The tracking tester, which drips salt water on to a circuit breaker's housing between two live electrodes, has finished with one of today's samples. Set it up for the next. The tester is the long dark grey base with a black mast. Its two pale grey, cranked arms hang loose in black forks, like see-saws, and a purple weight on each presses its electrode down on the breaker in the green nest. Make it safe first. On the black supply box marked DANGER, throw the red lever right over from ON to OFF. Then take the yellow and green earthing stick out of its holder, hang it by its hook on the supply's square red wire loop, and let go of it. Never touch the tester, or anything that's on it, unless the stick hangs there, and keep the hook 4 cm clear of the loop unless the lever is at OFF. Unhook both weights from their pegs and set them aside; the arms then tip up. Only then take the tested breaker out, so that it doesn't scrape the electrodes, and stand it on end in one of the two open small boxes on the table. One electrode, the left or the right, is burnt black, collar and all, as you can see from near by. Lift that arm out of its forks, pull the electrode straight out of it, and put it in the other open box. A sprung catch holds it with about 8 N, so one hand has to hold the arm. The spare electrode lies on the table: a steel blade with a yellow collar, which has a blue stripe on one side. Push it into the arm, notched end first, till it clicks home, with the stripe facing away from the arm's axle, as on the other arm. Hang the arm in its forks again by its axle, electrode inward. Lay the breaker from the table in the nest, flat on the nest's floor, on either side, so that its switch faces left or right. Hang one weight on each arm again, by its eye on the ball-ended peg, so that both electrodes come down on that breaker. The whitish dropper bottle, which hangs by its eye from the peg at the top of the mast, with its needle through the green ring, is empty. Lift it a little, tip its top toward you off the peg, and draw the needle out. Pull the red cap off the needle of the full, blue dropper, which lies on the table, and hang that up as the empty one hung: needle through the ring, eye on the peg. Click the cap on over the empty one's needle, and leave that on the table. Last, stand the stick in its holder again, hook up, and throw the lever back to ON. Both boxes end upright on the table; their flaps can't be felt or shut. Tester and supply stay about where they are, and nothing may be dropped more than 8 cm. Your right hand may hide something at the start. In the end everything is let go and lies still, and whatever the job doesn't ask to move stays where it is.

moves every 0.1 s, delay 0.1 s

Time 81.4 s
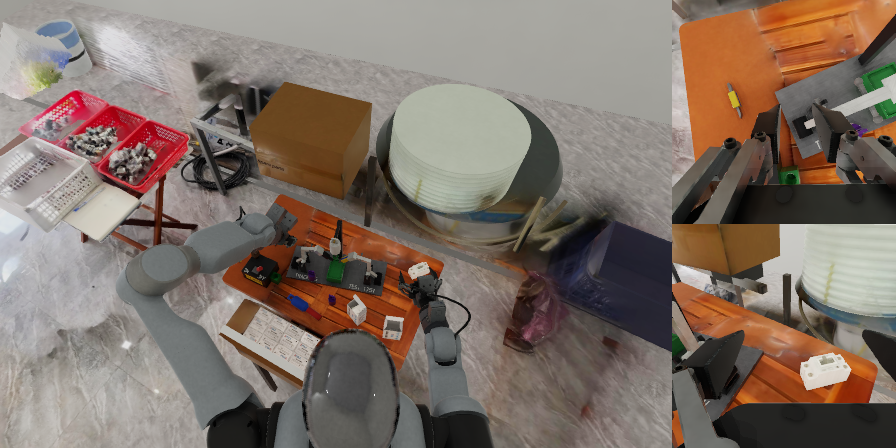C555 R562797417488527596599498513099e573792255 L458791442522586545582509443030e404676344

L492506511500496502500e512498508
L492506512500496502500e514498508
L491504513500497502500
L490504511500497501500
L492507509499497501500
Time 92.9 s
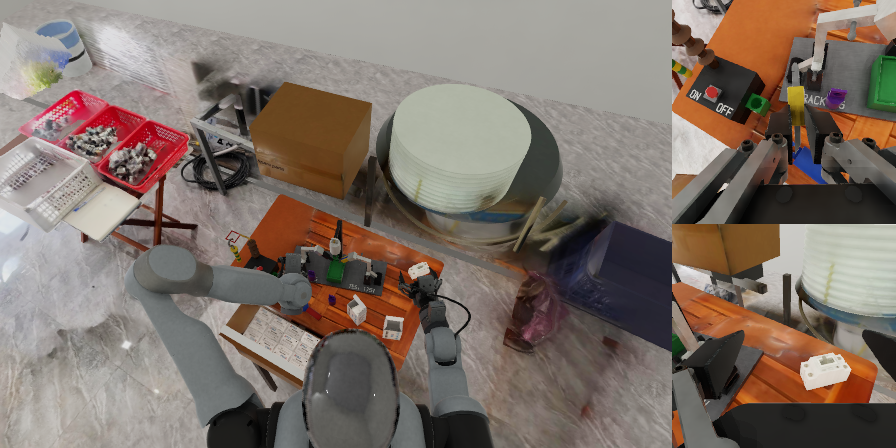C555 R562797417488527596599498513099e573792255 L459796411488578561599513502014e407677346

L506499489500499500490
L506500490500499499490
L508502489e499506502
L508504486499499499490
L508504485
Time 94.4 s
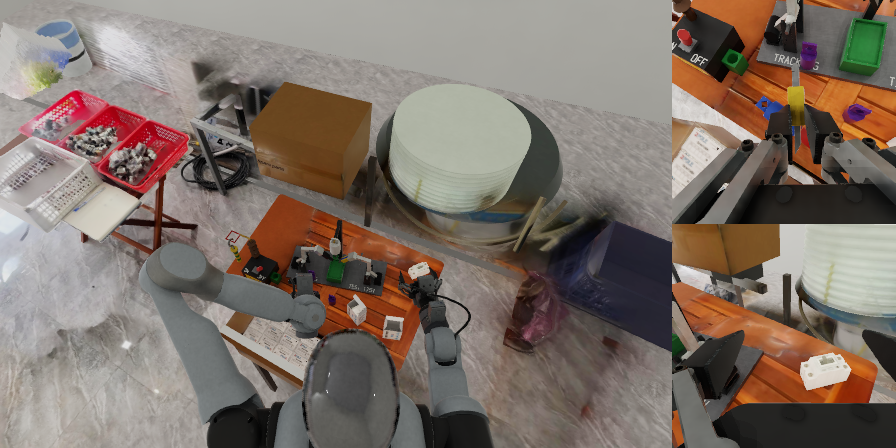C555 R562797417488527596599498513099e573792255 L470799394489581558599508507014e410682351

L510507489498500499490e501511505
L508505492e500511504
L508507492498499499490
L509508494498499498490
L511509495
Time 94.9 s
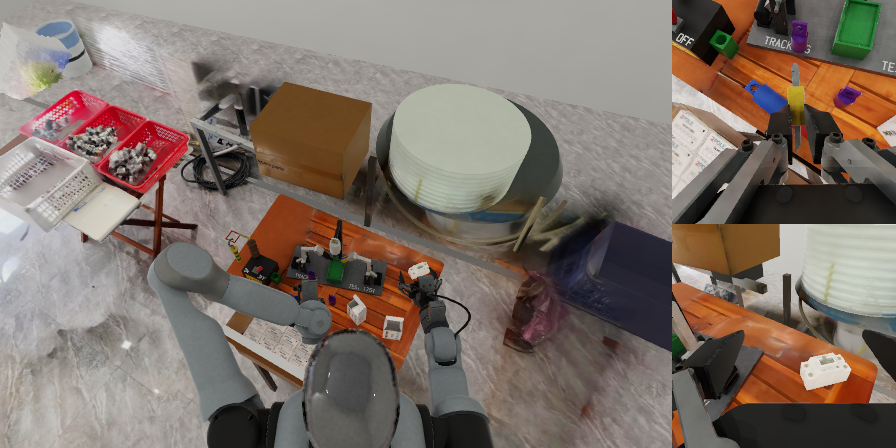C555 R562797417488527596599498513099e573792255 L474803389490583556599507508014e412687354

L511510495499500499490
L511510494498500499490
L510509495
L511509495499499499490
L508508496e502513504
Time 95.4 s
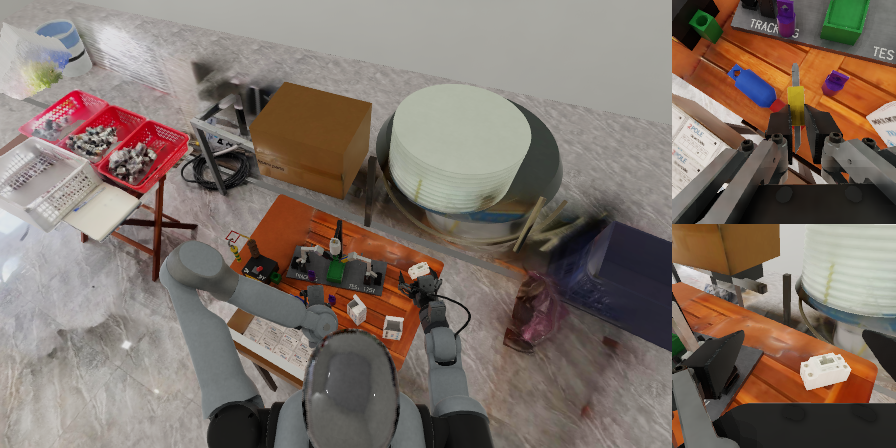C555 R562797417488527596599498513099e573792255 L479807386491584554600505509014e416691357

L508508498499499499490e500514504
L509510498498499498490
L510511499
L511511499498500499490
L512511499
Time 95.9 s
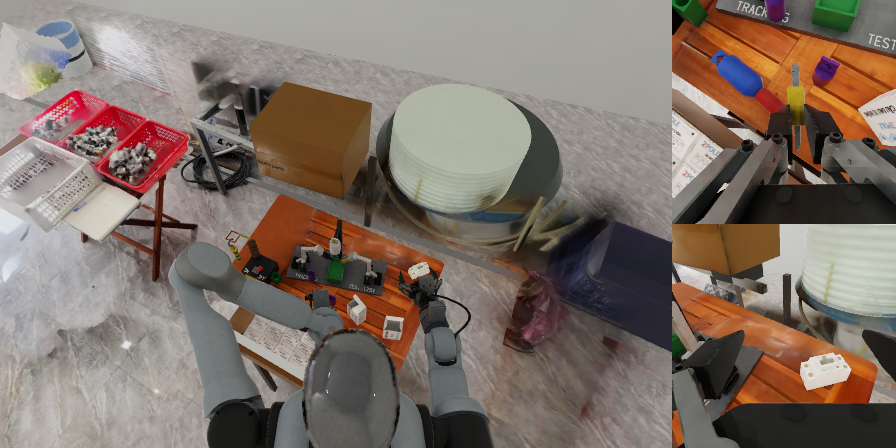C555 R562797417488527596599498513099e573792255 L483812384492586551599503510014e418697360

L512511500499499499490
L512512498498499498490
L508509499e501514502
L508509501e501515502
L508510500
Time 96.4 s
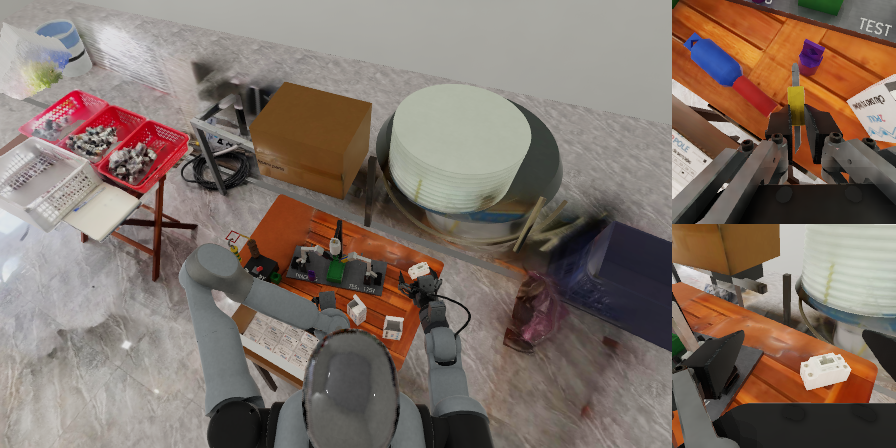C555 R562797417488527596599498513099e573792255 L488817383494587549599501511014e422702362

L508511500499500500490
L508510501499500499490
L507509501
L507508500499500499490
L507507501e501512501
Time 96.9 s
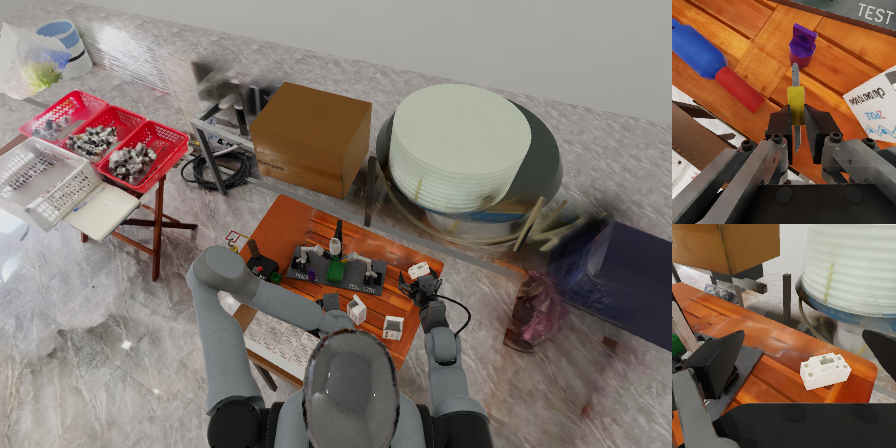C555 R562797417488527596599498513099e573792255 L492821383494588548599501511014e424707363

L506507501499499499490e500512501
L505507500
L504505501
L504504501
L502504501
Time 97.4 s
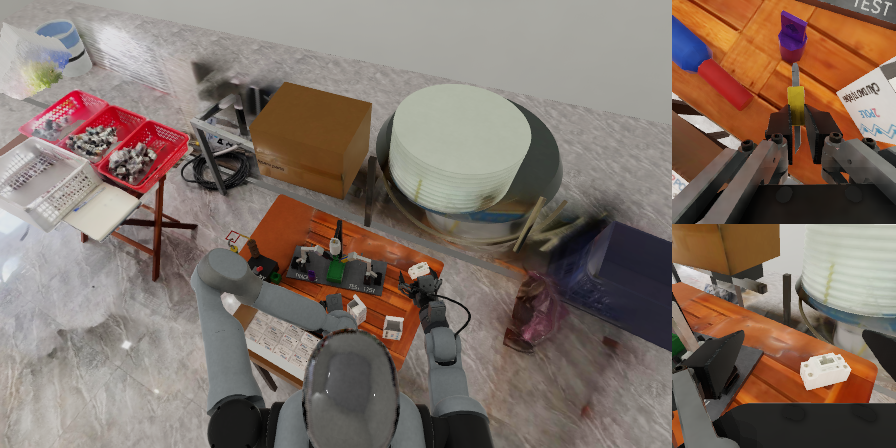C555 R562797417488527596599498513099e573792255 L494824383495588546599500512014e425711364

L502505501
L502506501
L501506501
L501506501
L501506500
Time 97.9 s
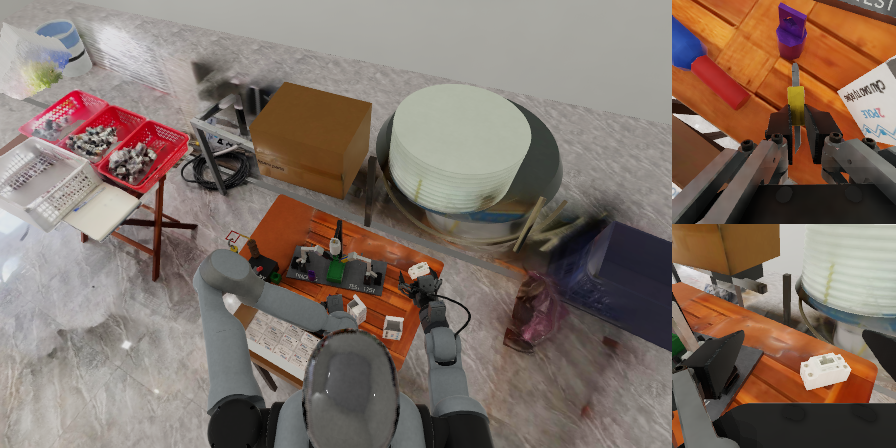C555 R562797417488527596599498513099e573792255 L494826383494588546599500512014e426712364

L501506500
L501506501
L502506501
L502506501
L502504501
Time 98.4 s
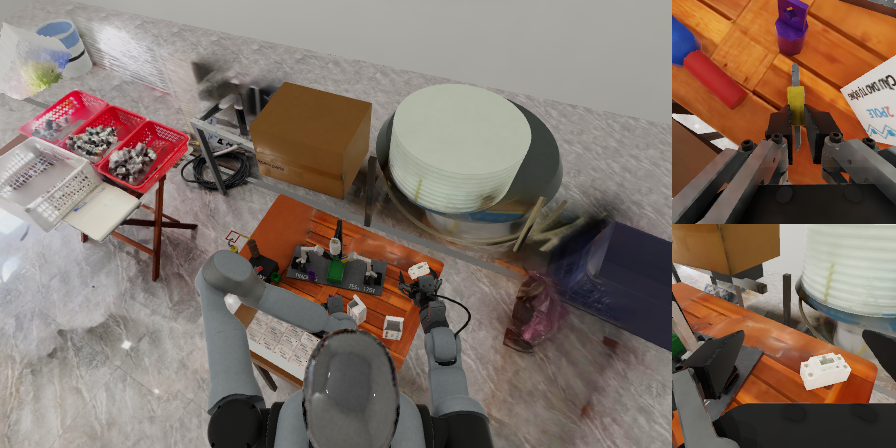C555 R562797417488527596599498513099e573792255 L494829383494588546599500512014e426714364

L501502501
hold
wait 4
L500501500499500500516
L500501500499500500516
L500500500500500500514
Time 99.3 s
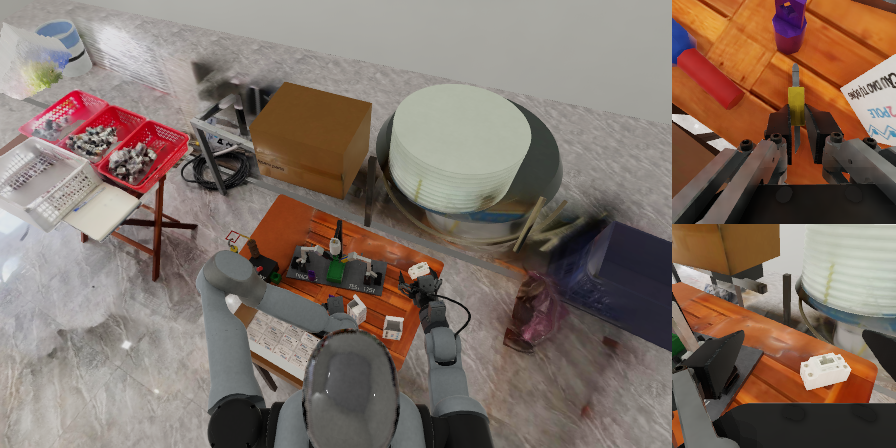C555 R562797417488527596599498513099e573792255 L495830383495589546599500512020e427714364

L500500500500500500505
L500492497
L500484494
L501477493
L499477494
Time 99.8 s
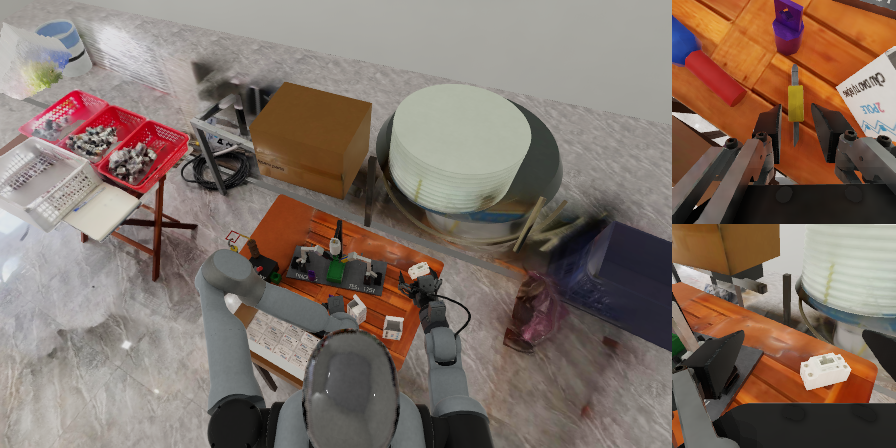C555 R562797417488527596599498513099e573792255 L495826382494589546599500512029e424712363

L490473509499506494513
L481470525497512490513
L474465534497512489509
L479463533497513489500e437481455
L479462534496512491500e450486458
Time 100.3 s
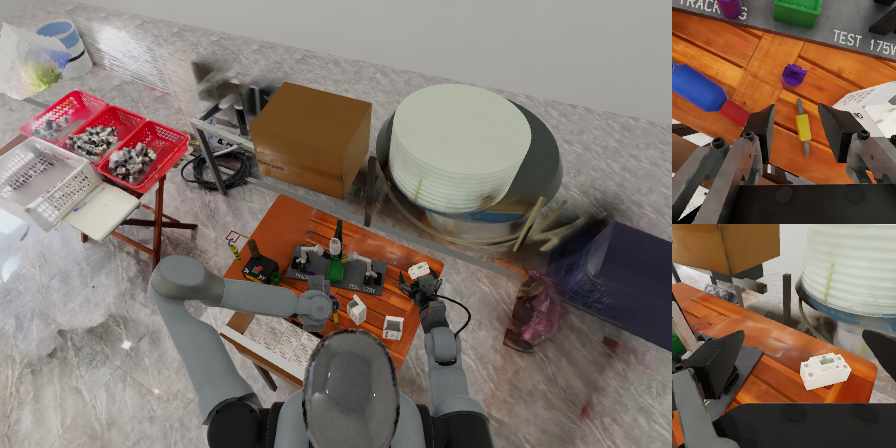C555 R562797417488527596599498513099e573792255 L489812391514590541599486495041e403701352

L481461537496511492500
L488475527504524503500
L493491513511536513500
L499502496511541517500
L499500499512540516500
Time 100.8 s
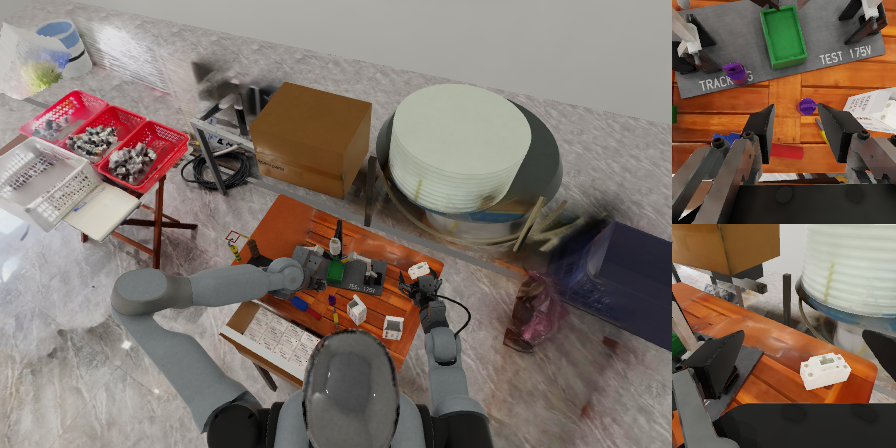C555 R562797417488527596599498513099e573792255 L483800402527590535586493450041e391694341

L499500498512541516500e515470503
L499500497512541517500e521462505
L498499498512541518500
L499500498512541517500
L493485514504528506500
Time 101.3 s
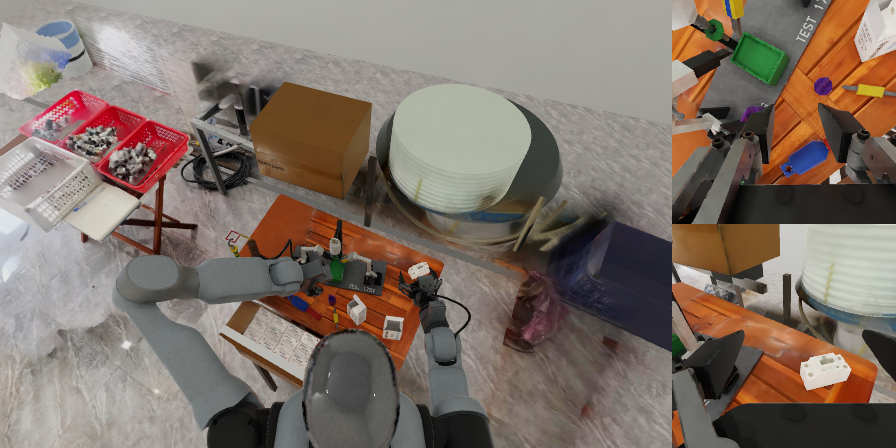C555 R562797417488527596599498513099e573792255 L483800402527590535523530407041e399681342

L487470529494516497500e503477489
L481461552493511496500e506485496
L482465554492511497500
L489478542494507498500
L493489531497503499500
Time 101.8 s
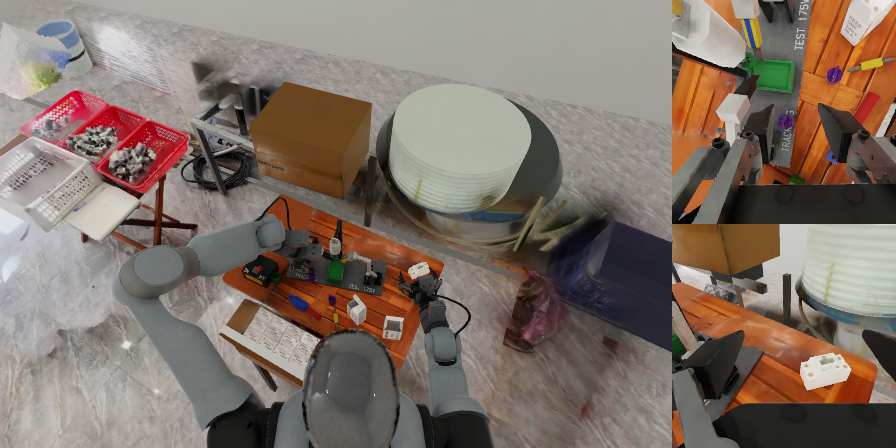C555 R562797417488527596599498513099e573792255 L479788416538591514492518402041e404674342

L498496517496503499500
L498496516496503499500
L498496516497502499500
L499497514497502499500
L499497511498502499500
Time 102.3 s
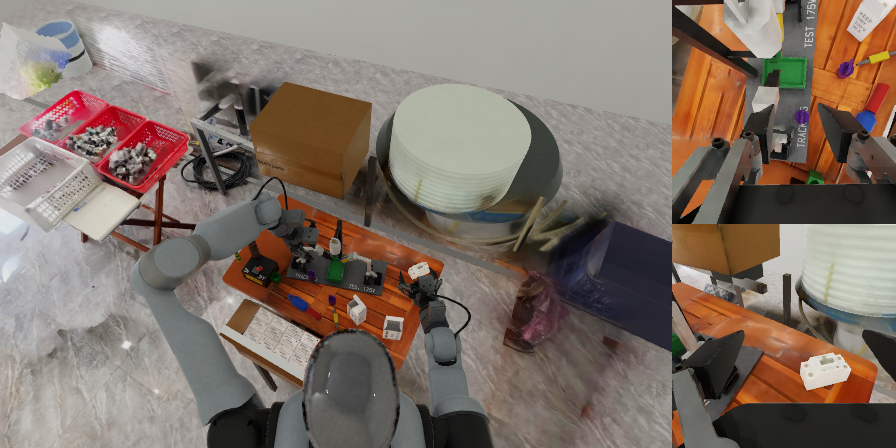C555 R562797417488527596599498513099e573792255 L478786424540592505486511402041e410677348

L500499511498501499500
L501501509498501499500
L501502508498502499500
L501502507498501499500
L501501508498501500500
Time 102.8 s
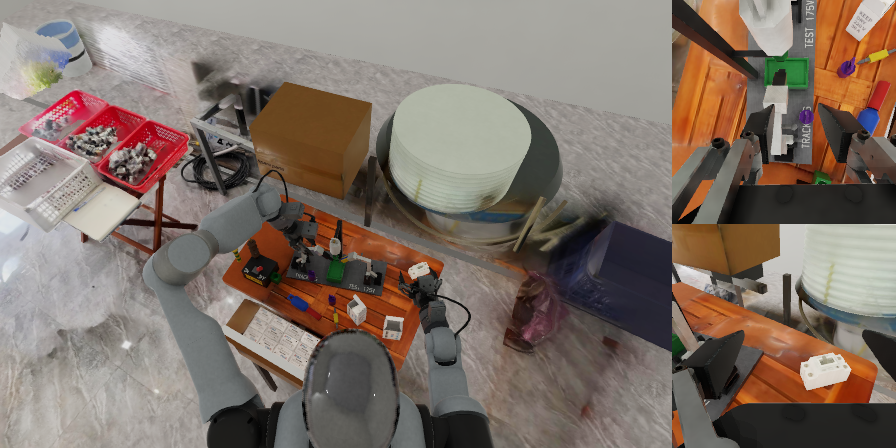C555 R562797417488527596599498513099e573792255 L478786427541591499482507402041e413681352

L501501506
L502501507499501499500
L501501505498501499500
L501502506498501499500
L501500506
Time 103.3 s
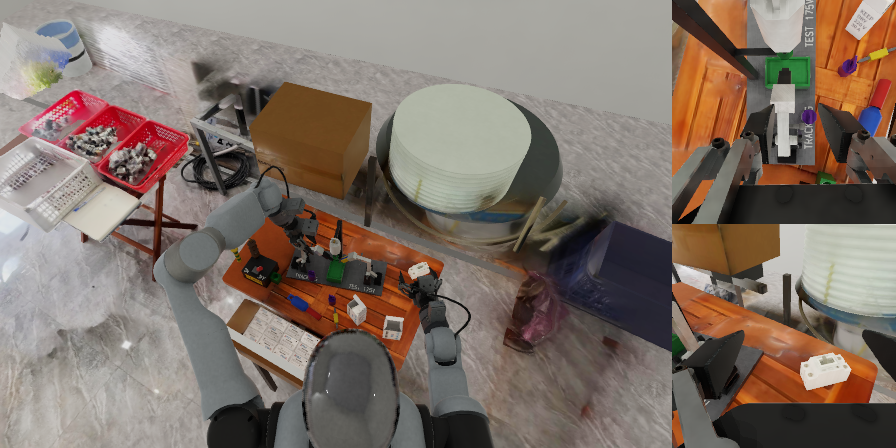C555 R562797417488527596599498513099e573792255 L478788429541591494480503402041e417684355

L500501506498500499500
L501501505498501499500
L502502507499501500500
L501501506498501500500
L502500505
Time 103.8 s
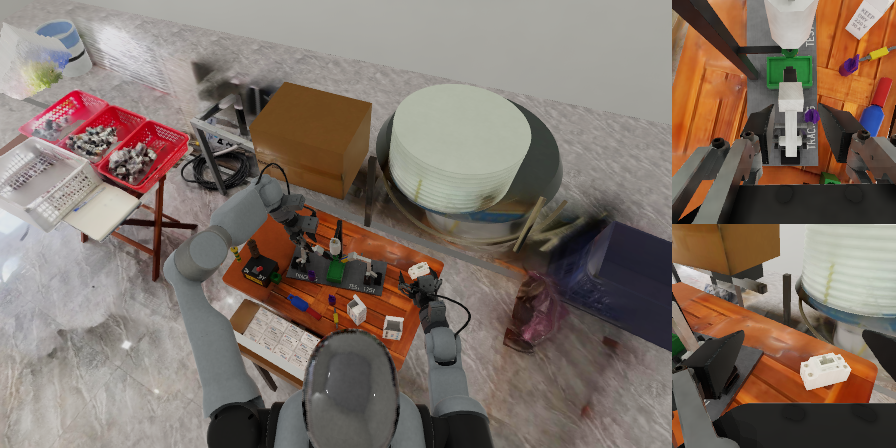C555 R562797417488527596599498513099e573792255 L478789432542590490478500402041e420688358

L500500504
L501499502
hold
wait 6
L501503500
L503506499
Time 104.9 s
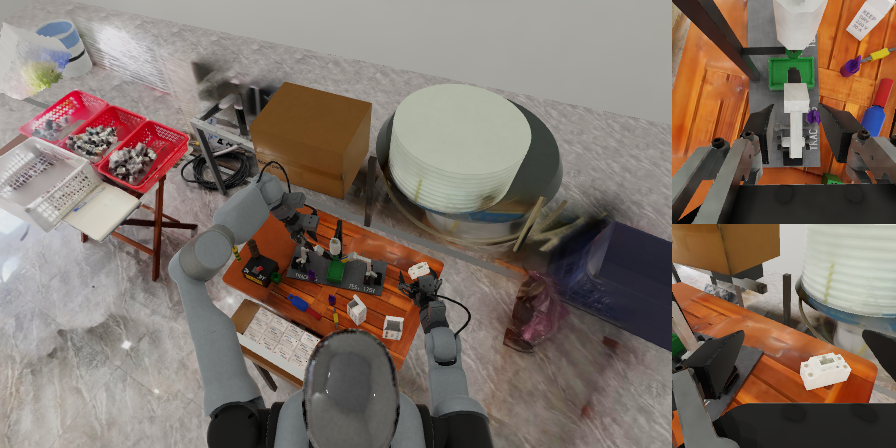C555 R562797417488527596599498513099e573792255 L478789433542590490478499403041e422689359

L504507499
L503506499
L503506499
L503506499
L503506499500500499500
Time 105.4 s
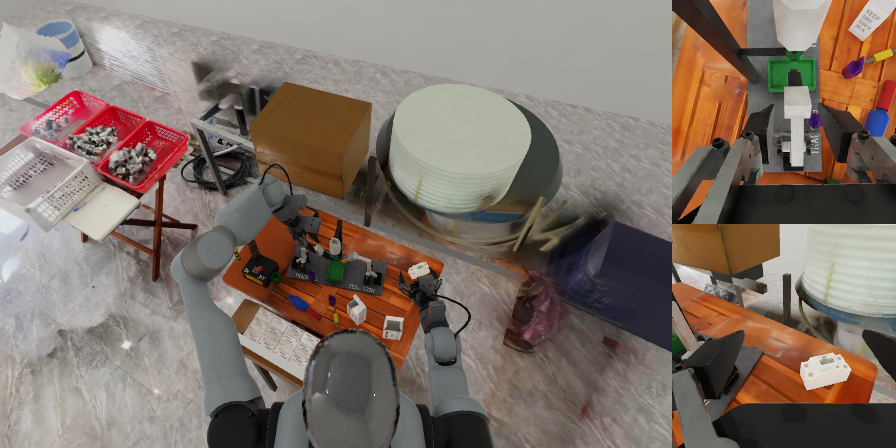C555 R562797417488527596599498513099e573792255 L480792433542590490478499403041e422690360

L501505499
L501504499
L501504500
L502505499
L502505499
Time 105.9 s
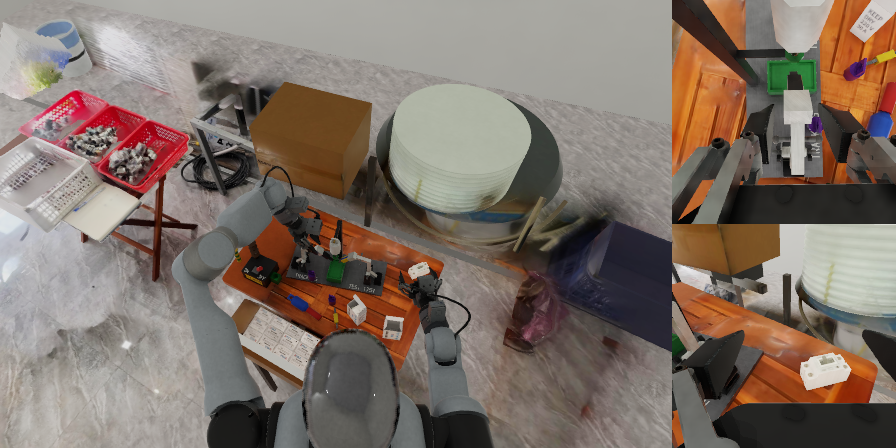C555 R562797417488527596599498513099e573792255 L481794432543590490478499403041e422691360

L502505499
L502505500
L502504499
L502504500
L501504500
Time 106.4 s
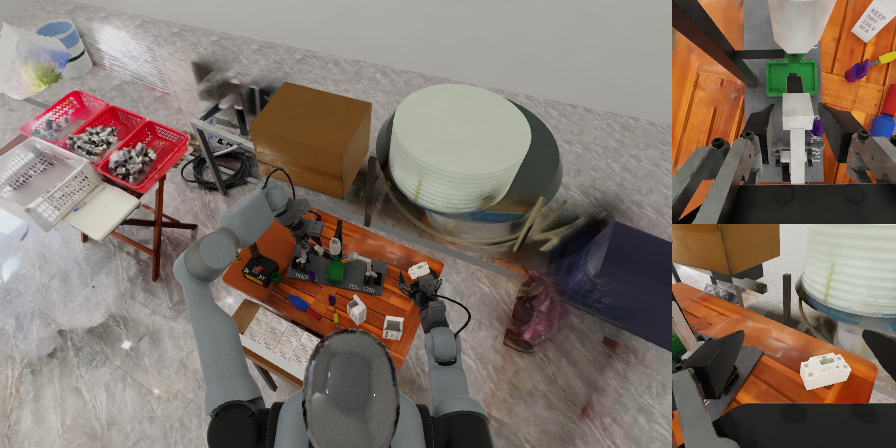C555 R562797417488527596599498513099e573792255 L482796432543590489478499403041e423692361

L501503500
hold
L500501500500500500460
L499501501500500500460
L499500501500500500470
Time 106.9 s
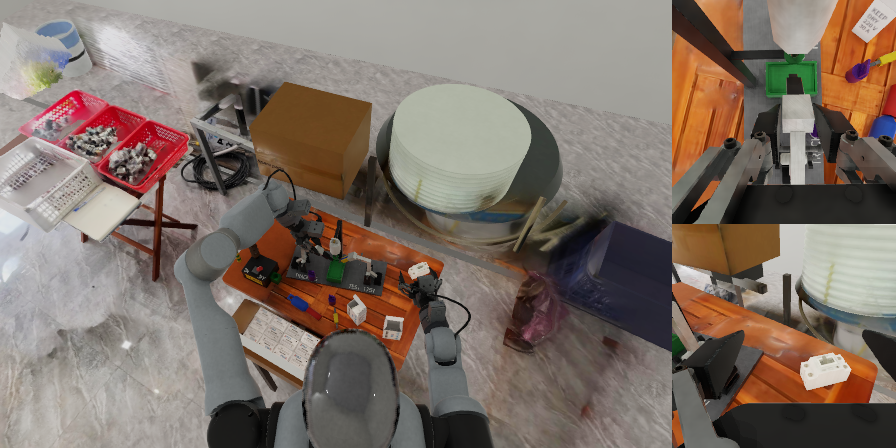C555 R562797417488527596599498513099e573792255 L482796432543590489478499403030e423693361

L500500500501500500477
L500500500501500500477
L500500500500500500477
hold
hold
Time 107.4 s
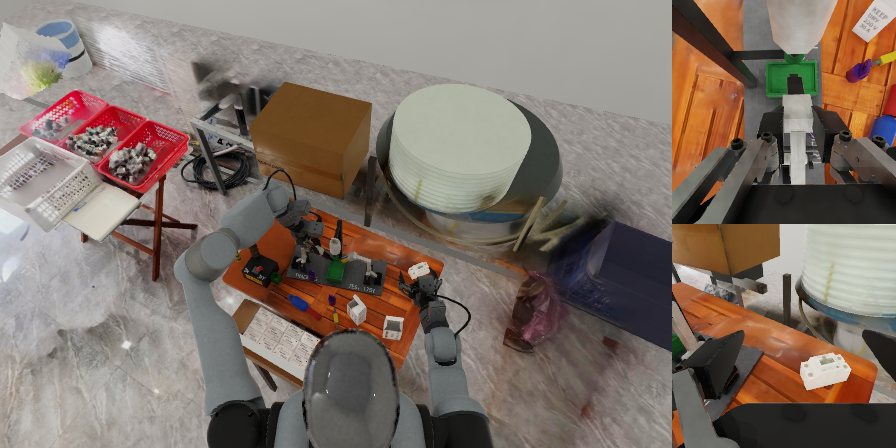C555 R562797417488527596599498513099e573792255 L482797432543590490477499403024e423693361

hold
hold
R495497498500498502460 L499497501
R490493496500495504460 L499494501
R490491495500494504460e525494498 L499492501
R491491495500494503464e530492498 L499490501
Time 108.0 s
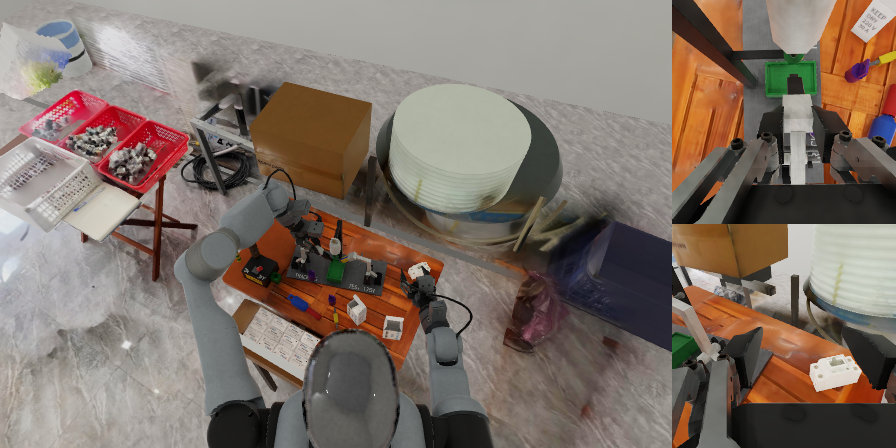C555 R559796416483526595599502517070e574792255 L482796431543590489477499403024e423693361

R488492494500494503476 L499490501
R489493495501495503487 L499492501
R491494496500496503500e516495499 L496490500
R492494496500496503500e519494500 L492488499500499499490
R489494495500495503500 L489486499
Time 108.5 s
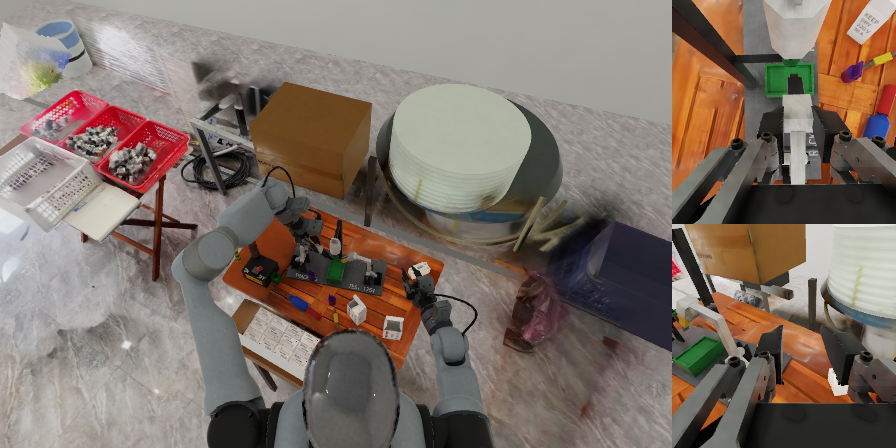C555 R554792414473525593596508526034e584789255 L481792431543590489477499403024e422691360

R488494494500494503500 L489487498499499498490
R489494494500495503500 L490487498
R491493495500495503500 L490487499500499498490
R492495496500496503500e511496501 L492488500
R493495496500496503500e512496501 L494491494499499497490
